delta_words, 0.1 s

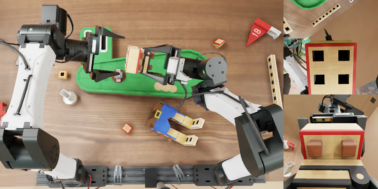R 4 626 284, -98 -17 11, 18 -52 84, 63. L -71 617 296, 93 37 5, 17 -54 83, 99. Camera 907, -1 96 28, 100 1 0

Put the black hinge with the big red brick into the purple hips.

R right 0 close 13 L right 4 down 3 near 1 tipaway 0 close 1
